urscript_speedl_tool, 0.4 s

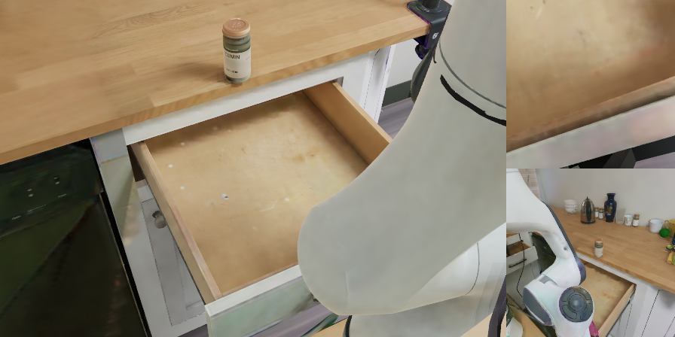R 283 696 490, -33 94 -7, 94 33 10, 0. Camera 595, 0 73 68, 100 0 0

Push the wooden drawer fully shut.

speedl(in_tool([0.046, -0.001, 0.039, 0.05, 0.09, -0.05]), a=5)
rq_move(255)
